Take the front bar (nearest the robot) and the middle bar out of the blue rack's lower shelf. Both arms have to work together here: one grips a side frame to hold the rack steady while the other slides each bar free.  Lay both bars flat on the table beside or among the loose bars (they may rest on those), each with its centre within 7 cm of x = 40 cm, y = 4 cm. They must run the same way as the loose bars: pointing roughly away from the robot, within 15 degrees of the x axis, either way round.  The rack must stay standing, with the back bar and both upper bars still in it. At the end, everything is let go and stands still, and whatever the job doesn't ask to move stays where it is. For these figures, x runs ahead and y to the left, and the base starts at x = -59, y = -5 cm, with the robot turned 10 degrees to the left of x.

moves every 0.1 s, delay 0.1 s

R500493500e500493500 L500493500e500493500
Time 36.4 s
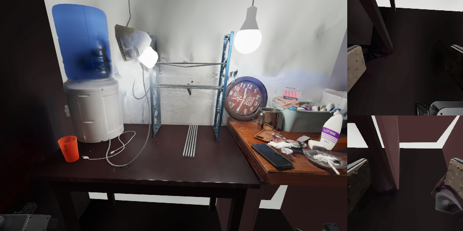C521 R612640344502562578600502496078e605614196 L390635349501580560600499500078e383631233 E500521

R502485501e501486501 L500487499e501486499
R502481501e501482501 L500483498e500482499
R501482501e501482500 L500482499e500482499
R500482500e500482500 L500483499e500482500
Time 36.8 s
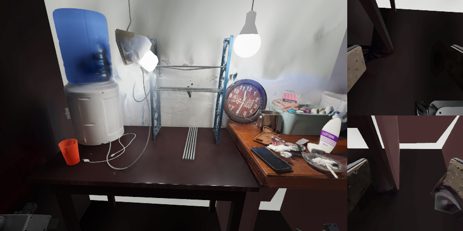C521 R613639343502562578600502496078e606613195 L391634348501580560600499500078e384630232 E500521

R500482500e500482500 L500483499e500482500
R501482500e501482500 L499483499e501482499
R501481500e501482500 L499482499e501482500
R500481500e500482500 L500482499e500482500
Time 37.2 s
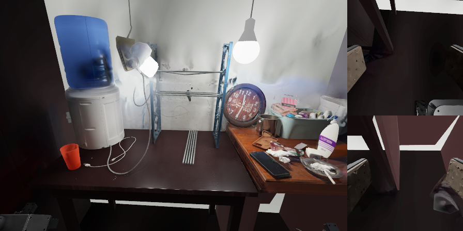C521 R609639346502562578600502496078e603613198 L388634350501580560600499500078e380630235 E500521

R500482501e500482501 L500482499e500482499
R501482501e500482501 L500483499e500482499
R501482500e500482500 L500483499e500482499
R500481500e501482500 L500483499e500482499
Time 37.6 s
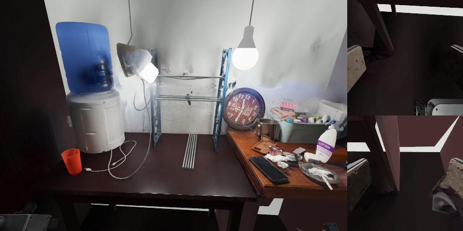C519 R615636346501562578600502497078e610609198 L393630349500580560600499501078e387627233 E500521

R500481500e501482500 L500483499e501482499
R501482501e500482501 L500482499e501482500
R501482501e500482501 L500482499e500482500
R500482500e501482500 L500482499e500482499
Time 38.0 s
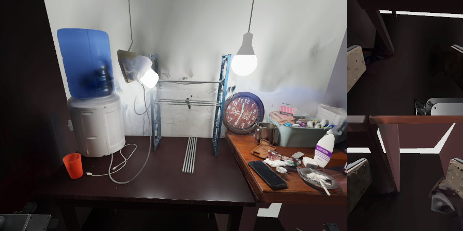C521 R614639342502562578600502496078e608613194 L393634347501580560600499500078e385630231 E500521

R500482500e501482500 L500483499e500482499
R501482500e500483500 L499483499e500482499
R501481500e500483501 L499483499e501482499
R500481501e501482501 L500483499e501482499
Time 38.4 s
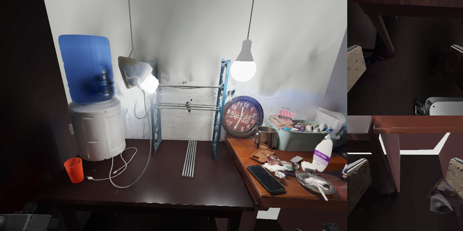C520 R615639344501562578600502498078e611613195 L394634345500580560600499501078e388630230 E500521

R500482501e501482501 L500482499e500482499
R501482500e500482500 L500482499e500482500
R501482500e500482500 L500483499e500482499
R501484500e500485500 L500486499e500485499
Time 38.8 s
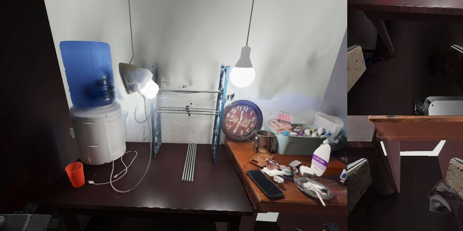C521 R614638342502562578600502496078e607612194 L393632348501580560600499500078e384629232 E500521

R500491501e501492501 L500492498e501492499
R500497501e501498500 L500498498e501497499
Re500499500 L500500499e500499500
Re500499500 Le500499500
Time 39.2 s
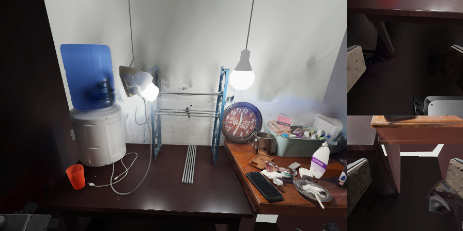C521 R617640342501562578600502497078e612614194 L395634344500580560600499501078e389631228 E500521

Re500499500 Le500499500
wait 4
R497493506 L506497503501502502500
R495487511 L512494506502504505500
R491478520502500500500 L522490511504508508500
R488471527 L529487515505511510500
R484462535502501500500 L538483519507513513500
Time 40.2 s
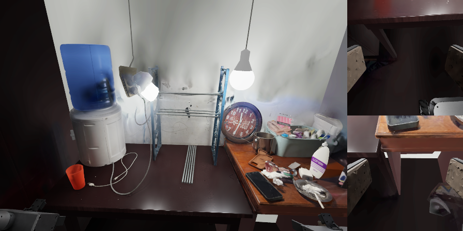C521 R614634347501562578600501498078e612621205 L402632346499578563599507493078e388631232 E500521

R482456540 L544480522508515515500
R480452543503500500500 L547479523508517516500
R481451544504500500500 L547478524509517516500
R477452543504500500500 L547477525510517516500
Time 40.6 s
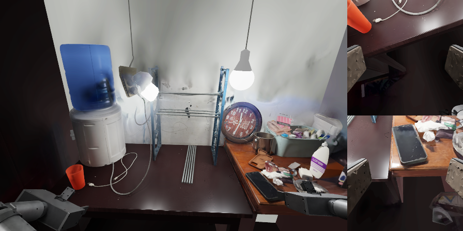C521 R608619361502561580600502497078e611633232 L418625354498571571593527476078e386633243 E500521

R474452541503500500500 L547476526509517517500
R465455536503501500500 L546475527509516517500
R458458532503501500500 L546473529509516516500
R448465523503500500491 L544471530509517516490
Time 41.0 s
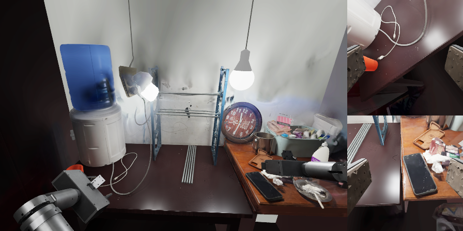C521 R595599379504557582600502495078e606633270 L440615366500559580572556459078e386631265 E500521

R443470517503500500491 L543469532509517516490
R439478509503500500490 L542468533509516516488
R438482503503501500492 L541467534510516516490
R436485500502500500491 L540467535510517516488
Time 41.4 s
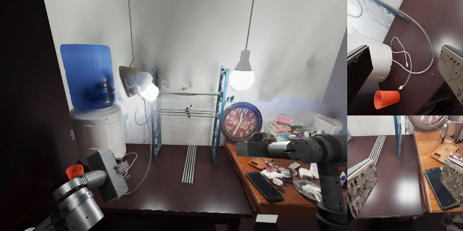C521 R575589385504554584600502494067e595628286 L455605378506551586549573453064e389627285 E500521

R436485500502500500493 L539467534509516516490
R443488500502500500492 L535469531508514514490
R448489499502500500493 L531472528507513512492
R457490499502500500493 L525477523506511510492
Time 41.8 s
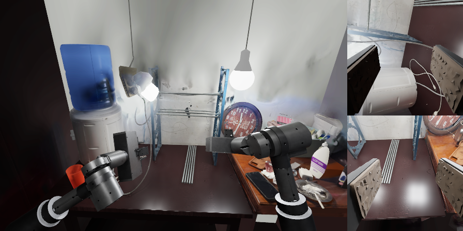C521 R547584385505552585600502493055e580622292 L473591393518542589515588456048e391616305 E500521

R464491499502500500495 L522480519505509509494
R473494500 L517486514504506507495
R479495500 L513488510503505505500
R489497500 L506493505501503502500
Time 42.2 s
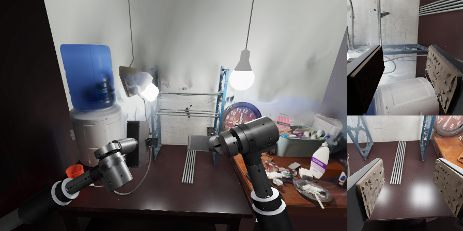C521 R533581385505550586600502493050e573619293 L482584400523538589500592461040e393609313 E500521

R497498500e502498504 L501497502
Re504499504
hold
hold
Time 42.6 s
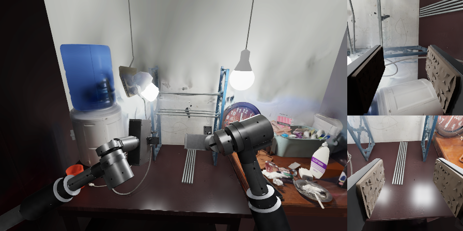C521 R531581385505550586600503493050e572618294 L483584401524538589498592461039e393607314 E500521

hold
B504498499
B509496498
B514494498
B517493498
B518493498
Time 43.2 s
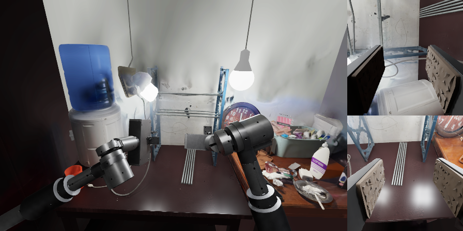C520 R528580389508550586599503490050e566617296 L480583405527538588497592461039e387607322 E500521

B518493498
B517493498
B517493498
B517493498
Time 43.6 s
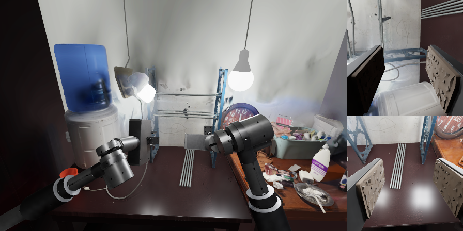C521 R531583390506550586600503491050e570620299 L483586406525538589497592461039e392610321 E500521

B517493497
B518493498
B518493498
B518493498
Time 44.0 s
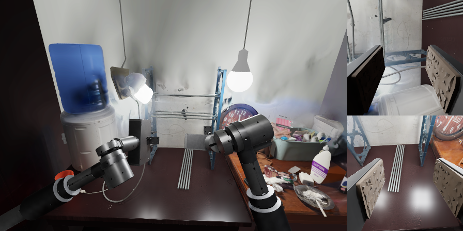C521 R531577391506550586600503492050e570613300 L482580407525538589497592461039e391603322 E500521

B518493498
B517493498
B517492497
B517492497
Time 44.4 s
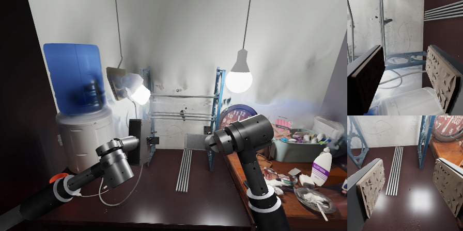C521 R528585384506550586600503492050e568622293 L480588400525538589498592461039e389611314 E500521

B517492498
B518493498
B518493498
B518493498
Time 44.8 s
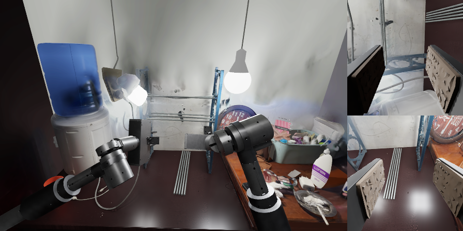C521 R528585387506550586600503491050e567622296 L479588404526538589497592461039e388612319 E500521

B518493498
B517493498
B517493498
B517493498
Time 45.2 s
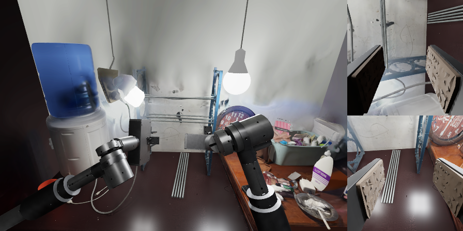C521 R529581386505550586600503492050e569618295 L481584402525538589498592461039e390608316 E500521

B517493497
B518493497
B518493498
B518493498
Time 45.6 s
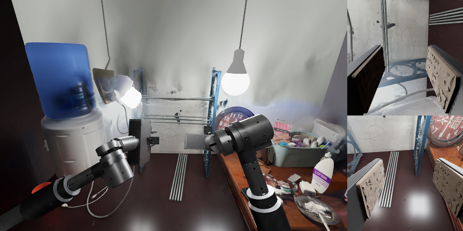C521 R528581389506550586600503492050e568618297 L480584405525538589497592461039e389608319 E500521

B518493498
B517493498
B517493498
B517493497
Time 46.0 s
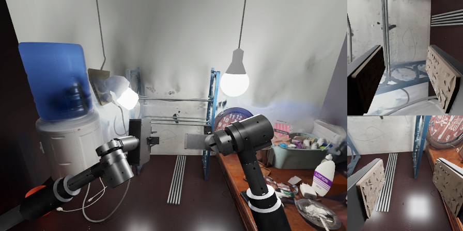C521 R526584383506550586600503492050e565621292 L478587400525538589497592461039e387611314 E500521

B518493498
B518492498
B518492498
B518492498
